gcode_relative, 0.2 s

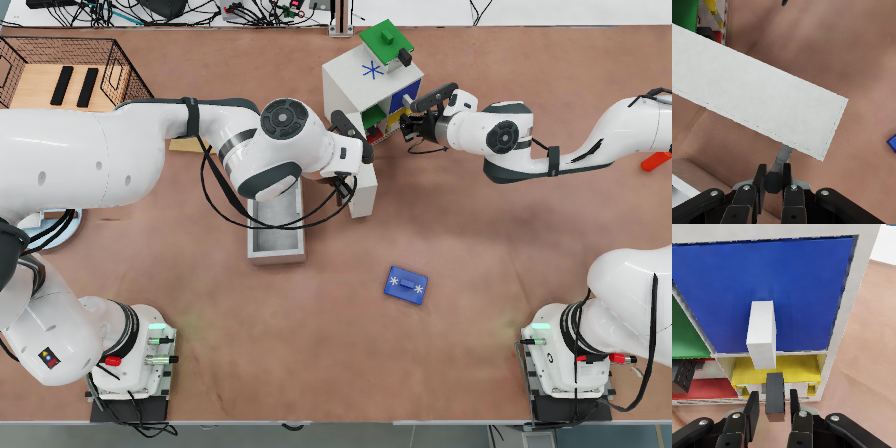R 558 -173 94, 59 40 -70, 55 -83 -1, 30. L 319 21 207, 16 -24 -96, -82 -57 0, 18. Camera -90 27 1044, 34 0 -94, 0 -100 0

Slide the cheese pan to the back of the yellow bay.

T1 G91 G1 X0.0 Y0.0 Z0.0 A0.0 B0.0 C0.0 S29.5
T2 G91 G1 X0.0 Y0.0 Z0.0 A0.0 B0.0 C0.0 S0.0
